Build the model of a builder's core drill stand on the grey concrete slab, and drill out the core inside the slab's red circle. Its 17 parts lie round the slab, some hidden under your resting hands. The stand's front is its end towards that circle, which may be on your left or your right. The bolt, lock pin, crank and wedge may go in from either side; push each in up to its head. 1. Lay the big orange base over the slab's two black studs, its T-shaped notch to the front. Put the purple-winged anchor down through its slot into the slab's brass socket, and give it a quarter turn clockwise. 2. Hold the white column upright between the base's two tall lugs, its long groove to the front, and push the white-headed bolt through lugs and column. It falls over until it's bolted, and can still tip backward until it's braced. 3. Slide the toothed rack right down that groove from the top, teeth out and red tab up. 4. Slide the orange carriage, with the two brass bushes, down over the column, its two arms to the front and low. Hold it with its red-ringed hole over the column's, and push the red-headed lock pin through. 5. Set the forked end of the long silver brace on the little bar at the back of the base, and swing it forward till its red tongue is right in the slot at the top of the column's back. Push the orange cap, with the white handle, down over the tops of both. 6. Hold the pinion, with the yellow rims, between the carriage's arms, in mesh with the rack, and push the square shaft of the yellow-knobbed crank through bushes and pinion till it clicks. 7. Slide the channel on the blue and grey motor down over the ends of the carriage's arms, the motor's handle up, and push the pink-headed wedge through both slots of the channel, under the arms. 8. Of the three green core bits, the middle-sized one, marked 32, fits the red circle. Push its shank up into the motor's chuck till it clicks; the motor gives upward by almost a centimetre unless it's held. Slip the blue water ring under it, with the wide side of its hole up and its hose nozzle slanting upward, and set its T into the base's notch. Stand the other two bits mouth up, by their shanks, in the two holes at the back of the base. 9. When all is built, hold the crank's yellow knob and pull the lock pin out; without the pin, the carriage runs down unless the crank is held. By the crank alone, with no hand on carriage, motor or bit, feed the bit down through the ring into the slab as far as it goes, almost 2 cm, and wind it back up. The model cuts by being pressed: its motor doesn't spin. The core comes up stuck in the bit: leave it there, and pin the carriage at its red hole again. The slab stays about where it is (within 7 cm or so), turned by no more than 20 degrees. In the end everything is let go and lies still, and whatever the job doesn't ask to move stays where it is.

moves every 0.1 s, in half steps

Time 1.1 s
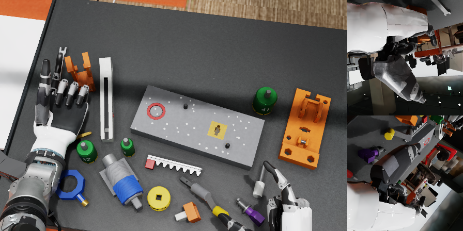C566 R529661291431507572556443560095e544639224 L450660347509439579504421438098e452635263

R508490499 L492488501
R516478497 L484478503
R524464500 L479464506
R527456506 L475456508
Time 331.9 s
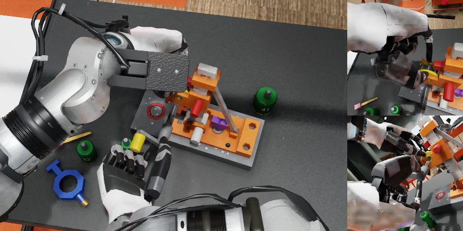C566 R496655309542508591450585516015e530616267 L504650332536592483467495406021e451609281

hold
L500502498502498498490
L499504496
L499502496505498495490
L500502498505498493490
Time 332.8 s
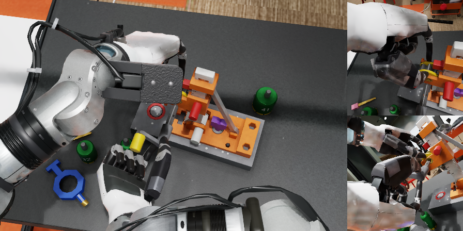C566 R496655309542508591450585516015e530616267 L503651331539591487467500406021e447612280

hold
hold
hold
hold
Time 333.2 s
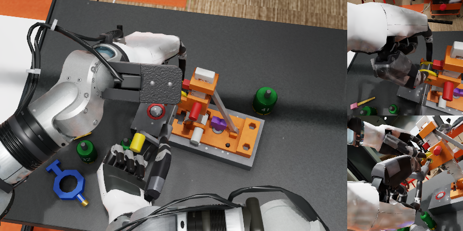C566 R496655309542508591450585516015e530616267 L504651331540591487467501406021e447612280

hold
hold
hold
hold
R501500504503500504490
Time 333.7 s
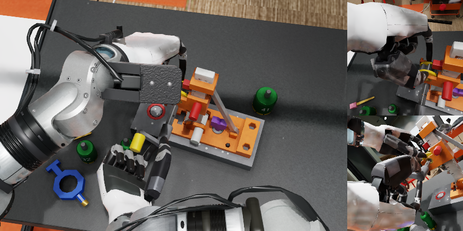C566 R496655309542508590449585516015e530616267 L504651331540591487467501405021e447612280

R501498508503502508490
R500496512505502507490
R502500510
R504500512
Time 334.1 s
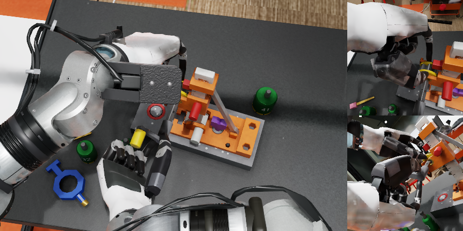C566 R496655311542507590447583518015e531615267 L504651331540591487467501405021e447612280

R506502511e503486506
R506500511e503482508
R506502511
R508502511
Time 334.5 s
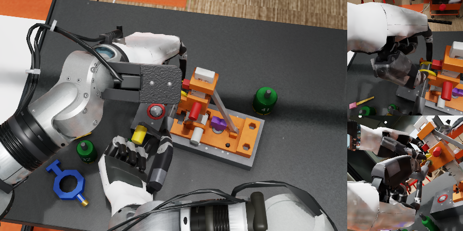C566 R497655313542508590447583518015e531613268 L504651331541590487467501405021e447612280

R506500513
R506498509
R503498506
R503498504
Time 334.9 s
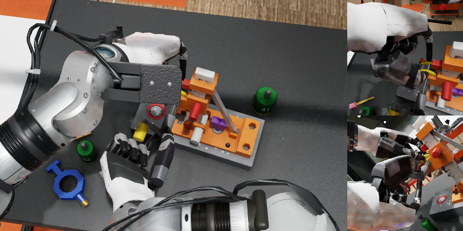C566 R497655314543508590447583518015e532613268 L504651331541590487467501405021e447612280

R503498504
R503498504
hold
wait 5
R503498506
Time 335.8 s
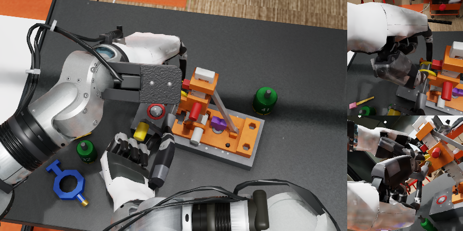C566 R497655314542508590447583518015e532613269 L504651331541590487467501405021e447612280

R506496509
R506496513
R507496515
R507496515
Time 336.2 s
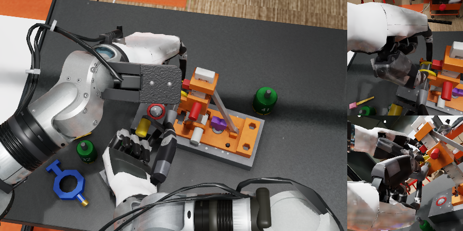C566 R498655316542508590447583517015e532612269 L504651331541590487467501405021e447612280

R507496515e501480506
R507496517e501478508
R509498517
R507498515
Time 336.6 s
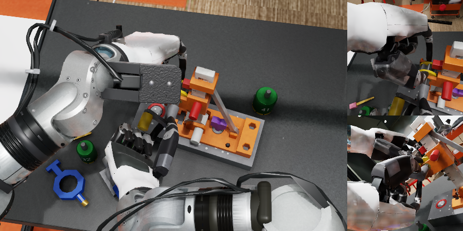C566 R499655318542508590447583518015e532609270 L504651331541590487468501405021e447612280

R509498515
R509498517
R507498517
R506496513
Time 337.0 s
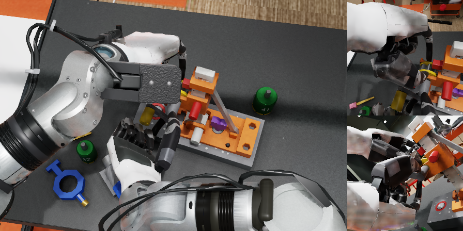C566 R499655320542508590447583518015e532608270 L504651331541590487468501405021e447612280

R505496507e501488504
R505498503e501488504
R504498501
R504498501
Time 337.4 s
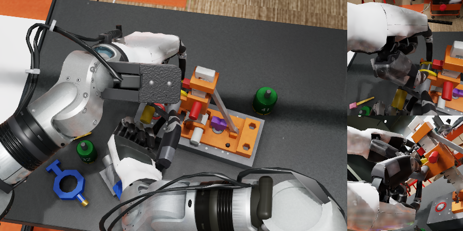C566 R499655321542508591447583517015e532607270 L504651331541590487468501405021e447612280

R504498501
R505498503
R505498503
hold
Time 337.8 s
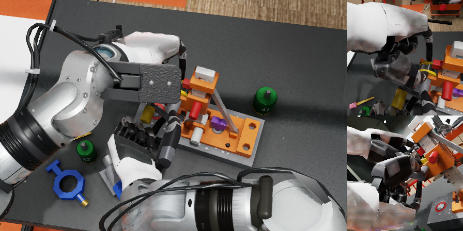C566 R499655321542508590446583517015e532607270 L504651331541590487468501405021e447612280

hold
hold
L500500500500500500514
L500500500500500500511
L500500500500500500509
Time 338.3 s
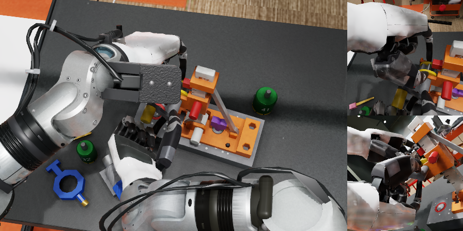C566 R500655321542508590447583518015e532607270 L504651331541590487467501405022e447612280

hold
hold
hold
L498498500500500500515
L498496500500500500515
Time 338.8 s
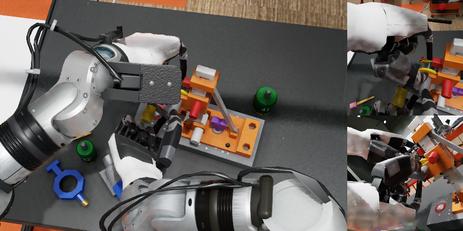C566 R500655321542508590447583518015e532607270 L504651331540590486467500406028e447612280

L493482505502500500509
L486468511
L482456511
L482452513
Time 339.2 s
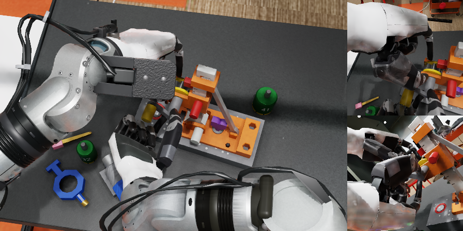C566 R500655321542508590447583518015e532607270 L501647331539591485466499406032e446610280

L488462512
L496476511
L500484510
L500486512506496497500
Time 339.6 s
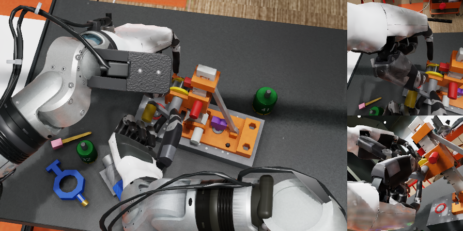C566 R500655321542508590447583518015e532607270 L501645331539591484466498406032e445609280

L498486512504496497500
L500486512504496497500
L499490508
L499494506
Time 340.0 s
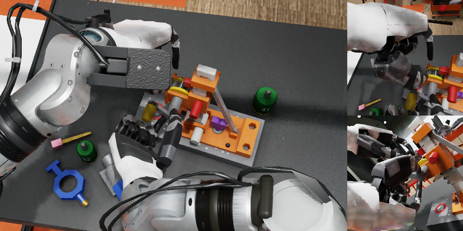C566 R500655321542508590447583518015e532607270 L501644332540591486467500406032e445608280

L499496504
L498498502
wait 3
R500500498498498500514
R500500498498498500511
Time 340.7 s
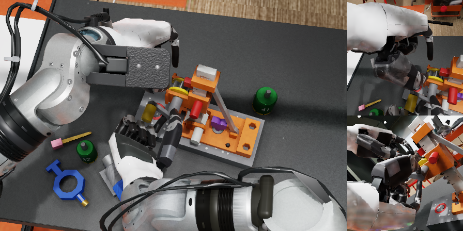C566 R500655321542508590447583518016e532607270 L500644332540591486468500405032e445608280

R500500498500498500507
hold
hold
hold
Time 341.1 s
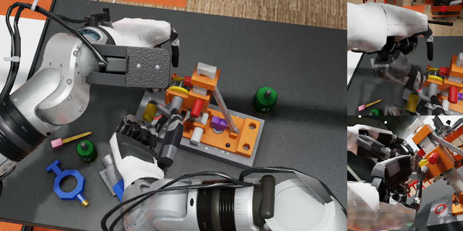C566 R500655321542507590447583518017e532607270 L500644332540591487468500405032e445608280

R495502497498500500515
R495502495498500500515
R489502484498500500509
R486502474
